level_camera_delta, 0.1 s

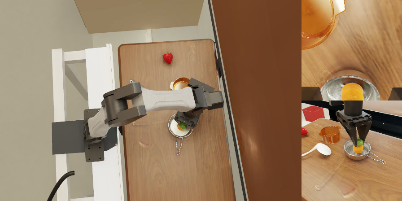R 117 1253 206, -1 100 0, 90 1 -43, 25. Camera 1298, 0 97 23, 100 0 0

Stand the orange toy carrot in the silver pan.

R496505501499499501487
